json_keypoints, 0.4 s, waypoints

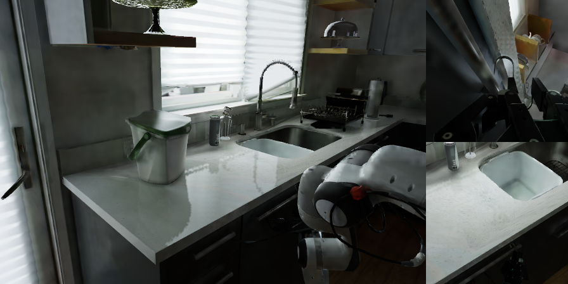R 662 -324 -63, 62 -57 54, -78 -34 53, 24. Camera 52 612 470, 76 -58 -29, -60 -80 2
{"arm": {"points": [588.2, -255.8, -128.5, 679.6, -316.5, -75.1, 645.3, -331.6, -51.7]}}

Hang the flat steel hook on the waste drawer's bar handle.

{"arm": {"points": [593.8, -257.7, -152.2, 676.5, -322.9, -93.6, 659.9, -330.2, -82.3]}}
